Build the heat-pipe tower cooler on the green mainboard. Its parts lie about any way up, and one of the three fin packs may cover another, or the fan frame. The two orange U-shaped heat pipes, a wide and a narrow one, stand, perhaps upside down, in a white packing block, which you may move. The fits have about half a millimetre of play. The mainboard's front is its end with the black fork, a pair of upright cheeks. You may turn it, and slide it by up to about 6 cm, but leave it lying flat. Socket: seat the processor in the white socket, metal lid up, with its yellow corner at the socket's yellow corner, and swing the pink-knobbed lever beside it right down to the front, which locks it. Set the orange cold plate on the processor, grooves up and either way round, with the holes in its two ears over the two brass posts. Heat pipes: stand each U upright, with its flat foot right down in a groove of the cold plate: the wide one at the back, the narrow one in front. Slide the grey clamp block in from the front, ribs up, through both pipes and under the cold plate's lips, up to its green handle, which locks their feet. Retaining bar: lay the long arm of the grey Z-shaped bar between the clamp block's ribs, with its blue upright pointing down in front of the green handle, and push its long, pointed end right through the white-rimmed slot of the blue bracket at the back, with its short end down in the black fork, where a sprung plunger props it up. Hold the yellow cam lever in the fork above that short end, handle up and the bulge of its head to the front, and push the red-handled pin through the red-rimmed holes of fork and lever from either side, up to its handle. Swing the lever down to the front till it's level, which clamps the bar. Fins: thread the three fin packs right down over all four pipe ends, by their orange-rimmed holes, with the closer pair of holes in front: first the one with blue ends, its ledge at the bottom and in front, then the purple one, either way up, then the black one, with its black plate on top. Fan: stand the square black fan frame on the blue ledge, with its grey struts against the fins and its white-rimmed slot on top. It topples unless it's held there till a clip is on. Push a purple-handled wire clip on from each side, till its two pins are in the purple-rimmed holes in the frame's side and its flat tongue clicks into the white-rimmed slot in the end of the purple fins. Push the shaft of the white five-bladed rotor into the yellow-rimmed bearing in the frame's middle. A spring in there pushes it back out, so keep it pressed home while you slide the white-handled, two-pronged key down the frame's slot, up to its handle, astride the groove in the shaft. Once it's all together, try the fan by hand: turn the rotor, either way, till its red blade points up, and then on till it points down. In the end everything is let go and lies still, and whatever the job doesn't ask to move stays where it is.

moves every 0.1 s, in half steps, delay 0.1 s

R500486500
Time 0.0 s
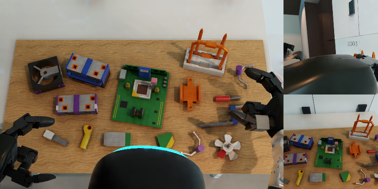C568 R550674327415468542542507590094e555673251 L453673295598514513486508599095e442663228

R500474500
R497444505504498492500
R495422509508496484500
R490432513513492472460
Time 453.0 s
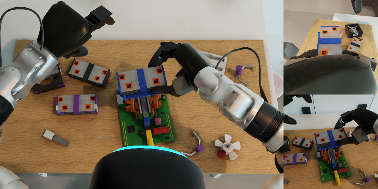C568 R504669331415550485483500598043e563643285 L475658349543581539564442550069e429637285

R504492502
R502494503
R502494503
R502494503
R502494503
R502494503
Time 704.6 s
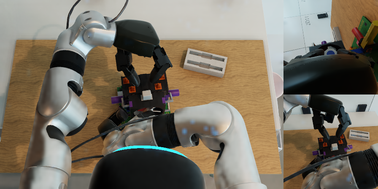C568 R502688316574525562472596495022e528640296 L500666330512584448599495514019e465638303

Le492502499
Le492502499
Le492502499
Le492502499
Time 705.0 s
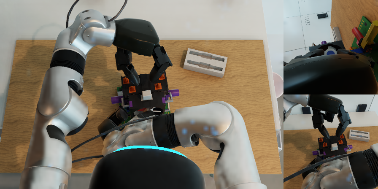C568 R502688316574525562472596495022e528640296 L500666330512584448599495514019e465637303

Le492504499
L501488504
L499476508
L492472499510490497500
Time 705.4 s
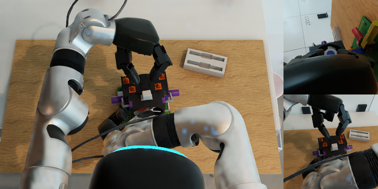C568 R502688316574525562472596495022e528640296 L500664331512585448599495514019e462637303

L492482499509490495500
L493486485516488498500
L503488482524484491512
L487494480530474489512
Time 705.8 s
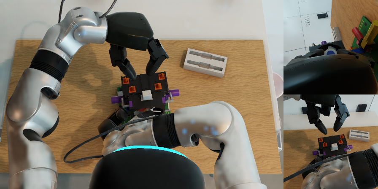C568 R502688316574525562472596495022e528640296 L497660331519588456597490522020e451638300

L493496475532474489510
L494492479536474487507
L490488487537472486506
L489488493537472486505
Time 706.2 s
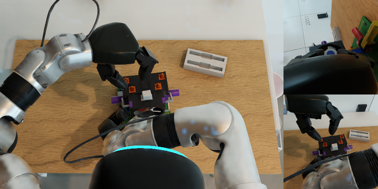C568 R502688316574525562472596495022e528640296 L493661326531593479590478536026e435639291

L487486500538470487505
L485486504538470487505
L482486509538470487505
L479486512540470489500
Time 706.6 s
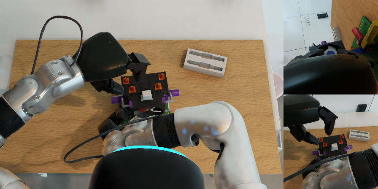C568 R502688316574525562472596495022e528640296 L491660325539592499582465545026e428639283

L474486518540470489500
L470486524540468489500
L459486545535472490500
L450484563531478493500
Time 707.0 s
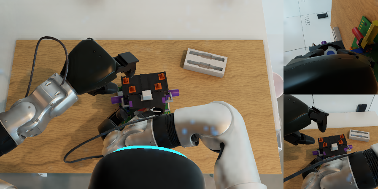C568 R502688316574525562472596495022e528640296 L487659327544587523571450550027e425640278

L450488563523482497500
L458492559516490500500
L470492555511494501500
L473494552507496502500
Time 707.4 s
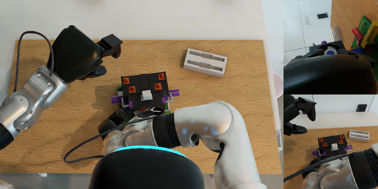C568 R502688316574525562472596495022e528640296 L481658337545582536565443551027e425640278

L474500541
L476502534
L480502526
L483500521
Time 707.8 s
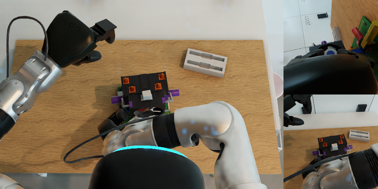C568 R502688316574525562472596495022e528640296 L478657345545581537564442550027e427641281

L485500517
L487500516
L487500516
L487500516
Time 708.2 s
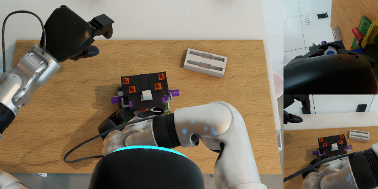C568 R502688316574525562472596495022e528640296 L477657347544582537564442550027e428641283

L487500516
L489500512
L491500507
L493498503
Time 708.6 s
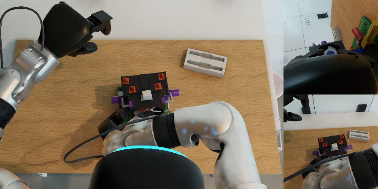C568 R502688316574525562472596495022e528640296 L476657349544582537564442551027e429641284

L493498503
L493498503
L493498503
L494498502
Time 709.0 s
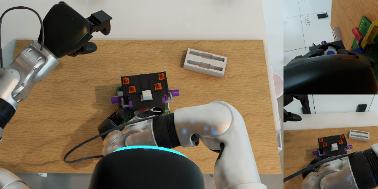C568 R502688316574525562472596495022e528640296 L476658349544582537565443550027e429641284

L494498502
L496498501
R500500497502500499520
R502500496502500499520
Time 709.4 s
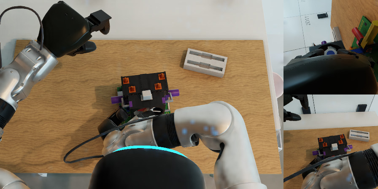C568 R502688316574525562472596495023e528640296 L475657349543582538565442550027e429641284

R500502497500500500516
R502502496499500498510
R502502496503490498508
R502500496506480498507
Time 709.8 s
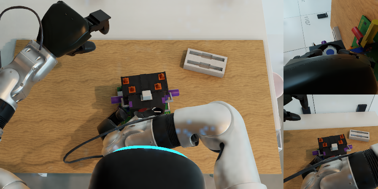C568 R501687316574524563472596496030e529640296 L475657349543582538565442550027e429641284

R501500494509474498506
R501500494509474498506
R499500496509472498505
R500500497509472498505
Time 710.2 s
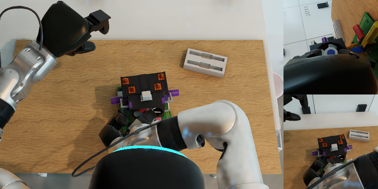C568 R501687316563521575473596497031e530640297 L475657349543582538565443550027e429641284

R500498497506482498505
R502500496502490499505
R503500498499496498505
R503502498499498498505
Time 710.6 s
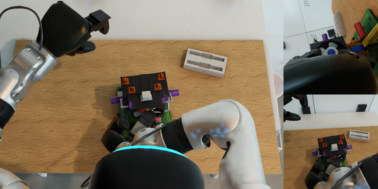C568 R501687316557519580473596497031e532639297 L475657349543582538565443550027e429641284

R503502498500500497505
R503500498500500497505
R503502498500500497505
R500502497499500498505
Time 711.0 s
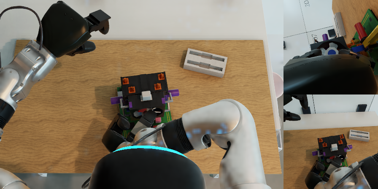C568 R501687316557518580473596497031e532639297 L475657349543582538565443550027e429641284

R500502497499500498505
R500502497499500498505
R500502500500500500505
R500500500500500500505
R502502499498502504505
R502502499498502507505
R502502499498502507467
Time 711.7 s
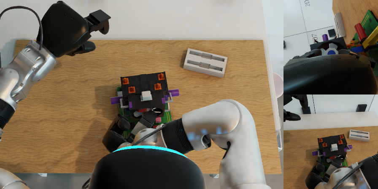C568 R502688315557519580473596496031e532640297 L475657349543582538565443550027e429641284

R498498501499500506467
R500498503501500504479
R500498503501500502482
R500498503501500502482
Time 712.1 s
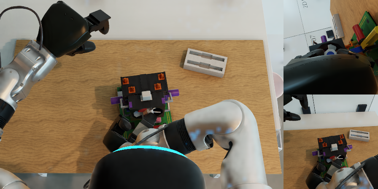C568 R502688315557521579471596496023e533640297 L475657349543582538565443550027e429641284

R500498503501500502482
hold
hold
hold
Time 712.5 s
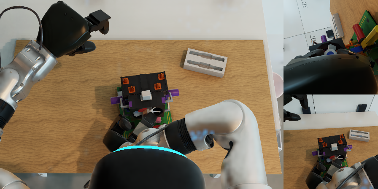C568 R502688315557521579471596496023e534640297 L475657349543582538565443550027e429641284

hold
R500498500498500514490
R499498498497500531490
R497498500496500539490
R493498498495498542490
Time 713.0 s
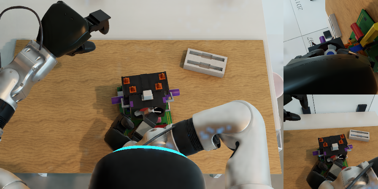C568 R502688316555528579461592495023e537640297 L475657349543582538565443550027e429641284

R493496498494498541490
R493496498494498541490
R493496498496498539490
R493496498497496541490
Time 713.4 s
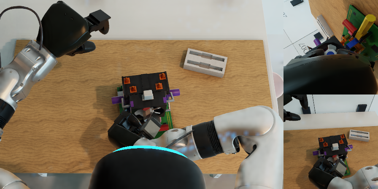C568 R502688315545545577437577491023e546642295 L475657349543582538565443550027e429641284

R493496498498496527490
R494496499500498513490
R494498499498498520490
R497498500496498534490
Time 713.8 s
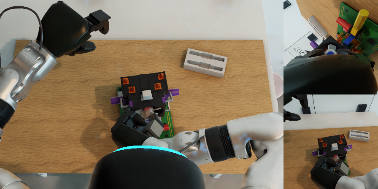C568 R502688315538552577428568490023e552643292 L475657349543582538565443550027e429641284

R496496498494498543490
R494494499495498545490
R494494499495498545490
R494494499495498545490
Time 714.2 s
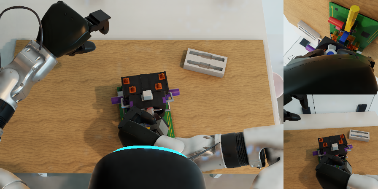C568 R501688315523563574412547488023e558646288 L475657349543582538565443550027e429641284

R494494499495498545490
R496494501497500544490
R496494501497500544490
R498494501495498545490
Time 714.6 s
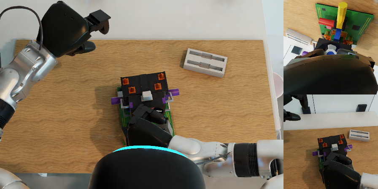C568 R501688315506569572403522487023e563649282 L475657349543582538565443550027e429641284

R498494501495498545490
R498494501493500546490
R497494502493500546490
R498494501495500545490
